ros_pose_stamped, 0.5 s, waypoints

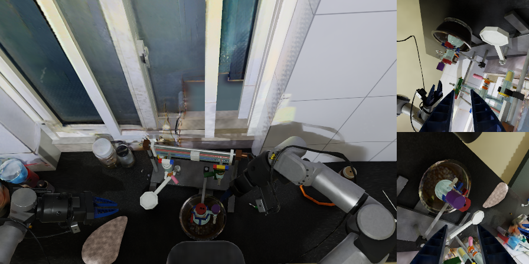R 336 -104 269, -21 53 -82, -50 67 55, 40. L 317 277 230, 12 -86 -50, 85 35 -39, 21. Camera 45 -24 1316, 45 1 -89, -1 -100 -2
right_pose: {position: {x: 0.3364, y: -0.1041, z: 0.2690}, orientation: {x: 0.282, y: -0.912, z: -0.296, w: 0.021}}
right_gripper: {position: 0.0396}
left_pose: {position: {x: 0.3167, y: 0.2775, z: 0.2300}, orientation: {x: 0.398, y: 0.769, z: -0.407, w: 0.291}}
left_gripper: {position: 0.0205}

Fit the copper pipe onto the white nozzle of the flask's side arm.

right_pose: {position: {x: 0.3532, y: -0.1277, z: 0.2768}, orientation: {x: 0.182, y: -0.922, z: -0.341, w: 0.017}}
right_gripper: {position: 0.0404}
left_pose: {position: {x: 0.3168, y: 0.2775, z: 0.2300}, orientation: {x: 0.398, y: 0.769, z: -0.408, w: 0.291}}
left_gripper: {position: 0.0214}
